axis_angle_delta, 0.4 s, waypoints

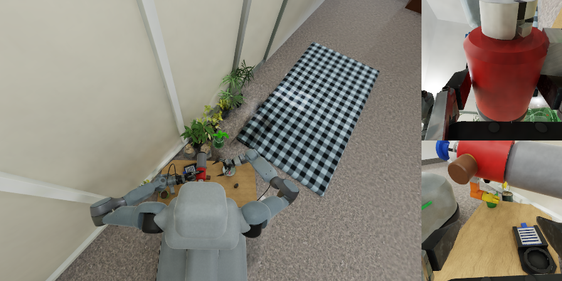R 334 -61 315, -32 91 -27, 94 34 1, 94. L 294 23 366, 28 -96 -6, -17 1 -98, 68. Camera -4 -20 1557, 42 -1 -91, 2 -100 2

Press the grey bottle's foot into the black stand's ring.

right gripper: 9.4
left position: 0.1 0.1 0.1; rotation: -0.54 -0.74 0.41 0.5; gripper: 2.7
